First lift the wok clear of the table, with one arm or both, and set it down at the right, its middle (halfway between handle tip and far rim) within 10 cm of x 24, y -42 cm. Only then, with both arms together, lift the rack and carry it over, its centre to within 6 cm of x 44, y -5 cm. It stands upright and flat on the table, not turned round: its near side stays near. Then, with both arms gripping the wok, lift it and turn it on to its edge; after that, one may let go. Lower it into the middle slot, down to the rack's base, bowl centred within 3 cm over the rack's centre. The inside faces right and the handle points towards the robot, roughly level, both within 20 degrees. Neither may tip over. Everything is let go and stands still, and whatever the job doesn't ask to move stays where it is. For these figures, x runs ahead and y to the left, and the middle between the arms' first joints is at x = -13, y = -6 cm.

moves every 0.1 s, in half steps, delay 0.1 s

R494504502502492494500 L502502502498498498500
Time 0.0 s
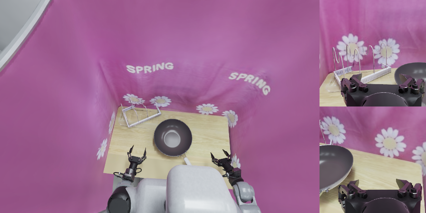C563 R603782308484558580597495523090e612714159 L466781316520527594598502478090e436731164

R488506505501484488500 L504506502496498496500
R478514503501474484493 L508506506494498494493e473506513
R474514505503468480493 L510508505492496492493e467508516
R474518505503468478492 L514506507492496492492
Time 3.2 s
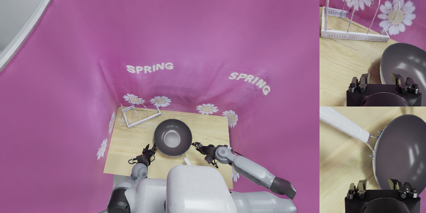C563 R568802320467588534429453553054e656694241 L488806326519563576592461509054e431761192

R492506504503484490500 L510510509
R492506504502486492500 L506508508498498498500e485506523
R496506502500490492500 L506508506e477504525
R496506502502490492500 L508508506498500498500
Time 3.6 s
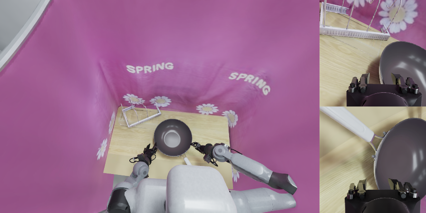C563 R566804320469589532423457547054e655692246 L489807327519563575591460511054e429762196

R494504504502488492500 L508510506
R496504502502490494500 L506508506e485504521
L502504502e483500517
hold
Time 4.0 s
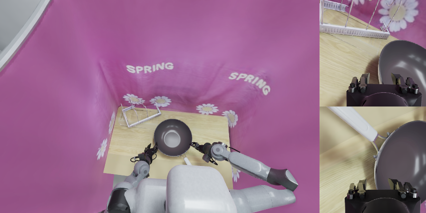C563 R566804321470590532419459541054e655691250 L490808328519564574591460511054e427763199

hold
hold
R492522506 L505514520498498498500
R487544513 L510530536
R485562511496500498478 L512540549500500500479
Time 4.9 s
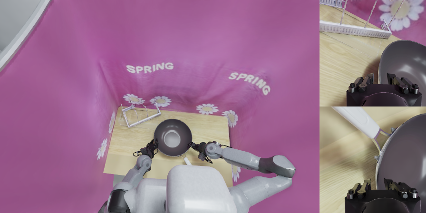C563 R562818325471590531419459542033e649693267 L493818339520564574590459512033e429769211

R492522504500498500467 L505514520500500500467
R496508500500498500467 L502506506500500500467
R500502500500500500479 L502500500500500500479
R498500500500500500495 L502500500500500500493
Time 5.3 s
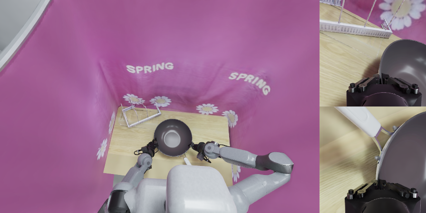C563 R561820325471591531419460542006e649693269 L494819341519564574590459512008e429770213

R498500500500500500495 L502500500500500500493
R498500500500500500495 L502500500500500500493
R498472500 L502472500
R498444500 L502444500e485498513
R497432510 L500428508e479496519
R497434516 L499428514
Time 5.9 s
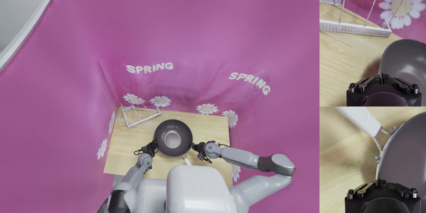C563 R561813324472591529418461542006e650692266 L494814340519566573591460513008e428770214

R497440512 L500436510
R497440512 L500436510
R497460514 L501454512e479496523
R497478514 L501474512e477494521
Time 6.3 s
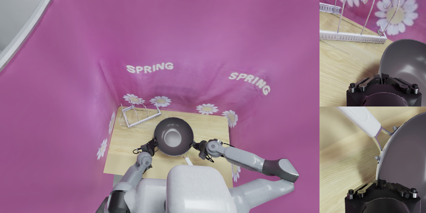C563 R561805324472591530418461543006e652689261 L494805340519566573591459513008e426770216

R499490510 L500486508
R499490510 L500488506
R497490510 L500488506
R497490510 L500488506
R498492508 L500490506
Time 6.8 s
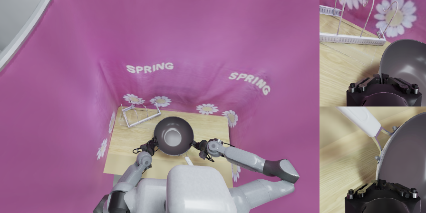C563 R561804325471591530419460542006e652689260 L494804341519565574591459512008e425770218

R498494504 L502492504
R498496502 L502494502
hold
hold
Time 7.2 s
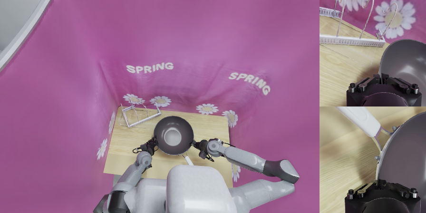C563 R561803325471591531419460542006e652689259 L494803341519565574590459512008e425770219

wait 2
R512500501500504500495 L516500507500504500493
R526502501500508500495 L533500516500508500493
R544502500500512500495 L553504525498512498493e497512562
R556504497500514500495 L565506527498514498493e496510576
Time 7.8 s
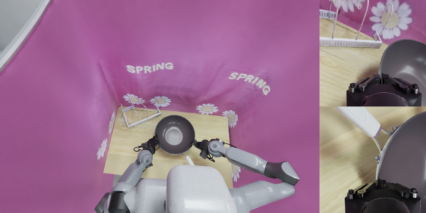C563 R566803326473591532421460546006e653690255 L499803344522565573591459508008e426772224

R558504497500514500495 L570504531500516500493
R556504497498514500495 L570506531500516500493
R556504497498516500495 L570506531500516500493e512506576
R554504497498516500495 L570506531498514500493e504500582
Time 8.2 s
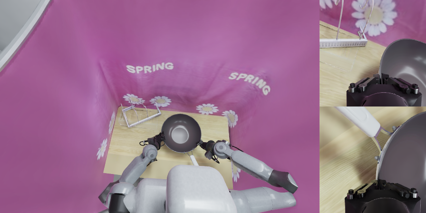C563 R577803326476591535426460553005e656692244 L512803351530564571591459498008e428774238

R552506497498514500495 L570506531498514500493
R552504497500514500495 L570504533500516500493
R552504497500514500496 L570504531500516500493e514494573
R550506498498514502495 L570506529498514500493e510488580
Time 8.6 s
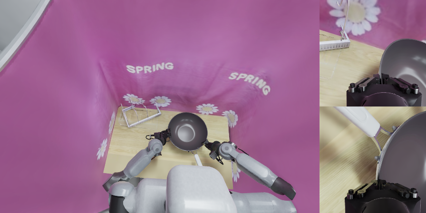C563 R587804327480590538432460561005e657695235 L526803358537564567591459489007e432774253

R550504500498514502495 L570504531500514500493
R550502500500514500495 L570504531500514498493
R548502500500514500495 L568504529500514498493e522484571
R548504500498514500495 L570504531498514500493e518476579
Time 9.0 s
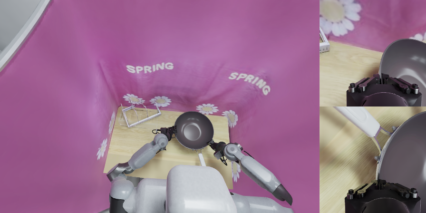C563 R597804327484590539438460567005e656697227 L539804364543564563589459481007e436772267

R548502504498514500495 L570502533500516500493
R548502504500514500495 L570502531500514500493
R546504502500514500495 L570504529500514500493
R546504502500514500495 L570504529500514500493e528464573
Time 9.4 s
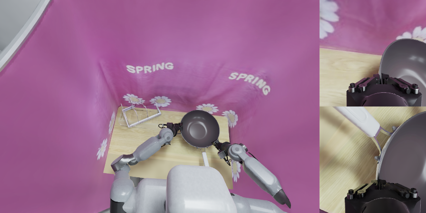C563 R607804328488591541445460573005e656699222 L552804371549564558587459472007e442767280

R544504504500514502496 L568506529498514500493e524456579
R542506504500514502496 L568506531500514500493
R542508504498514500496 L568510529500514500493
R536524502498514500495 L563524527500514500493e541462556
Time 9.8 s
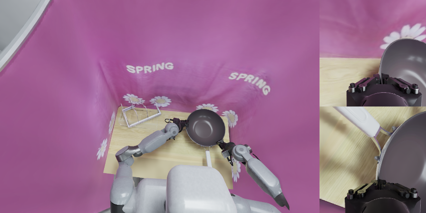C563 R617806329492591542454460579005e655700219 L568806377556564553583459462007e450760293

R530534502500512500496 L557534527500514500493e535456556
R522538499498510500496 L547538520498512502493
R514530495498508500496 L533532512498508502493
R506528498 L523528511498506500493
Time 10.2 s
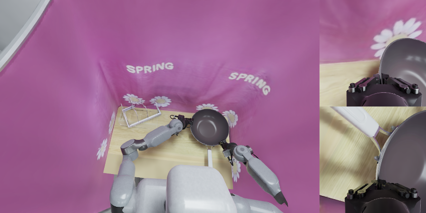C563 R622811329496590543460459582005e656699221 L575811381559564548580459456008e455755300

R502530498498502500496 L516528509e515476525
R500528496498502500496 L512528505498502500493e511474525
R498518496 L508516504
R498516496 L506514502
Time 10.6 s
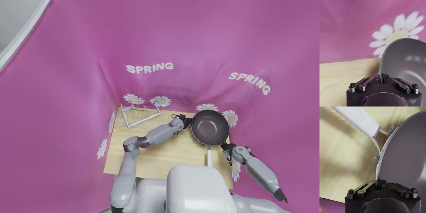C563 R623815329497590543461460583005e656698225 L578816382560565547579459455007e458752304

R496518498 L506514502500502500493
R496518498 L504514502e505488512
R496516496498500502496 L504514502e505486514
R496516496 L504512502
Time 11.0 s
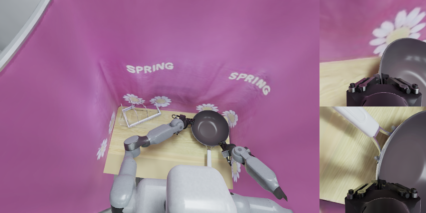C563 R623818329497590542462460583005e656697227 L578818383561565546579459454007e459751305

R498516498 L506514502
R496514498 L504512502
R496508496 L504506502
R496506494 L502506498
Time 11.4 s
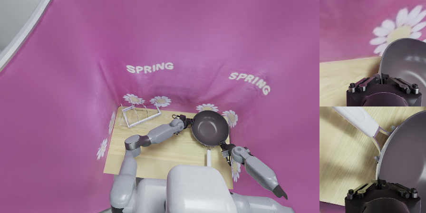C563 R624819330497590543462459583005e657696229 L579819383561564546579459454007e460750305

R496506494 L502506496
R496506494 L502506496
R496506494 L502506496
R496506494 L502506498
R496506494 L502506498
R496506494 L500506496
R496506494 L500506496
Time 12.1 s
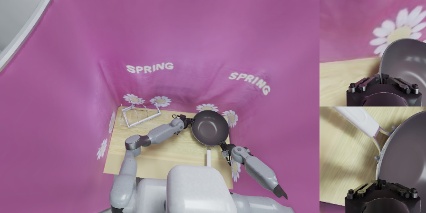C563 R624820330497590543462459583005e657696229 L579819384561564546579459454007e460750305

R496506494498500500516 L500506496500502500516
R496506494498500500516 L500506496500502500516
R494506492498500500513 L498506496498500502513
R501508488 L490506502
R503508490 L494504504
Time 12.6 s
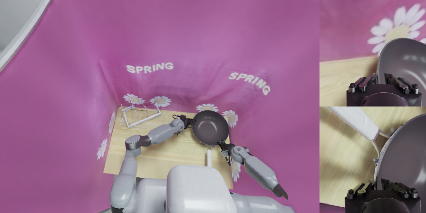C563 R622820330496590543462459583020e657696230 L580820382561564545578458453022e461750305

R504504494 L494502504
R502502496 L494502504
R501476486500500500520 L482484491500500500518
R501450476500500500520 L467468478500500500518
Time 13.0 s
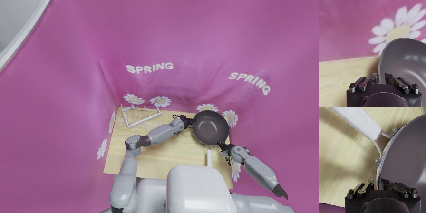C563 R623818326497591541461461584031e656698224 L577818382561565546579459454032e456750305

R495428484500506510514 L448450469500496502512
R488420491497508516500 L442438461500494502500
R480434507497510520500 L444440469500494502500
R471452521497510522500 L447452479500492502500e442486495
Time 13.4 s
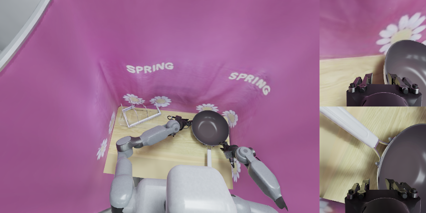C563 R618806324487592537471461587040e655701216 L564809377556567549582461459039e443749303

R465468526493510522500 L445460489500492504500e448484497
R460470534491508522500 L440462495502492506500
R452472542491508520500 L440462501502490504500
R446476547493508520500 L440466501500490504500
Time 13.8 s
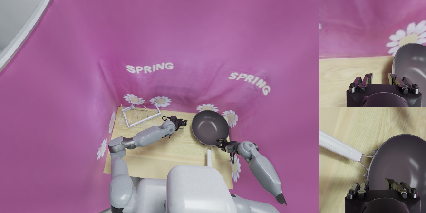C563 R610801328475591532483463591040e656700221 L552803376550568553586464464039e434747301

R442480543493506520500 L440470501500490504500
R444484543493506518500 L440472503500492504500
R444486545493506516500 L442474503500492504500
R444488543493504516500 L442474505500492506500
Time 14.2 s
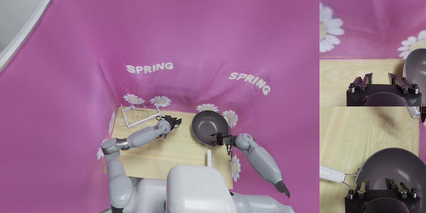C563 R598797337463588529494466594040e656694235 L539798377544570556590467470039e425744299

R442492541493504514500 L444474505500492504500e464474498
R442494541493504514500 L442472509500492504500e462470498
R440494539493504514500 L440474509500492506500
R442492543493504512505 L442474509500492504506
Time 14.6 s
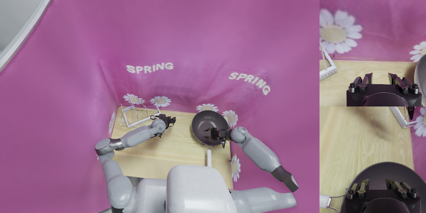C563 R584796346452584526503472596040e654689251 L525793378537573558593471477040e417740297

R440492543493504512505 L440474509500492504506
R440492545495504512500 L440476509500492504500
R440494541495504512500 L444476509502492504500
R438494541495502512500 L440476511502490504500
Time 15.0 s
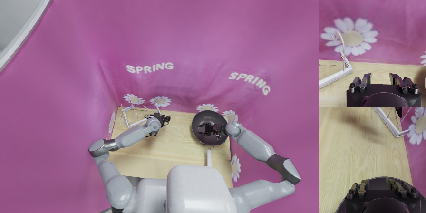C563 R573794354445580524510478597044e650688264 L512789380531574560595474483044e411736294

R438494543497502512500 L442476509500492504500
R438496545497502512500 L441476513500492504500e470468494
R436496541495504512500 L441476513500492506500e470468494
R436494543495504510500 L438478511500490506500
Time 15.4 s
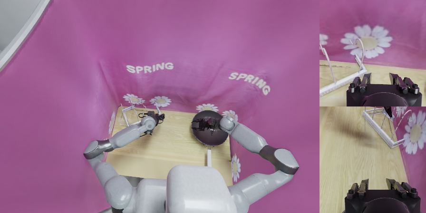C563 R560793363439576523515483597044e645689275 L500785382525575562597477489044e405731291

R438494541497502510505 L440482509500492504505
R436496543497502510505 L439482513500492504505
R436496541497502510500 L441480513500490504500
R436496543497502510500 L441482513502490506500
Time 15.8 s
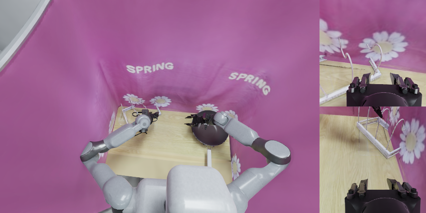C563 R548792371434572522519487597049e639691285 L487782384518576563598480496049e400727288

R436496543497502510500 L439484513500492506500
R436496541496502508500 L437486513500492504500
R434496539496502508500 L435486519500490504500
R432496541496502508500 L437494517500490506500e482474491
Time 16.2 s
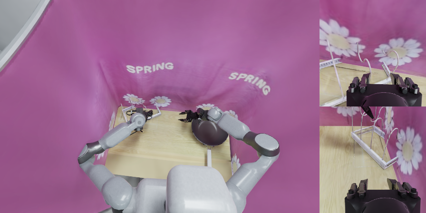C563 R538791378430568522522491597049e632693293 L476780386513576563599483501049e396724286

R434498539496502508500 L437492519500490506500e484474493
R434500539498502508500 L437498519500490506500
R434502539496502508500 L437504519500490506500
R432502539496502508500 L437506519500490506500
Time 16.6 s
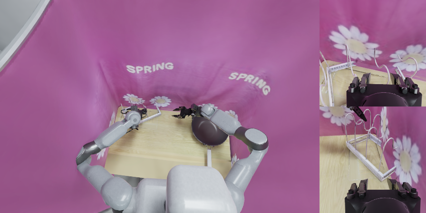C563 R526791387427564522525495597049e624697301 L464780390505576564599487508049e393721284

R432504537498502508500 L439510523500488506500
R437506531498502506500 L447514523500488504500
R447506525498502506500 L455514520498490504500
R457504522 L465512516498492504500
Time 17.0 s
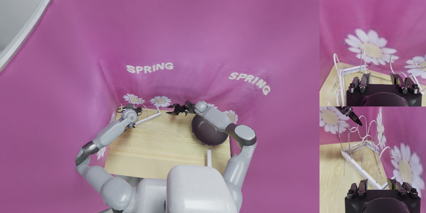C563 R514792393424561522527498596049e615702306 L453782394497577564598490515049e393720283

R473502515 L479508511
R475500511498500504500 L485506511500496502500e498486506
R477502511 L485508511500496502500e500484508
R478504509 L482506509500496504500
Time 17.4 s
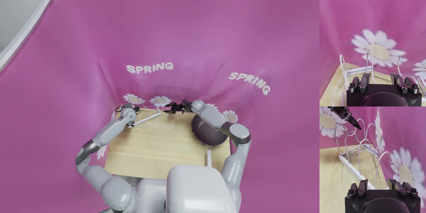C563 R509793396423560522527499596049e610704309 L449784396494577563598493519049e393719284

R480500507 L484506509
R484498509 L488504509
R486500507500500502500 L490502508500496502500
R486500507 L492502506
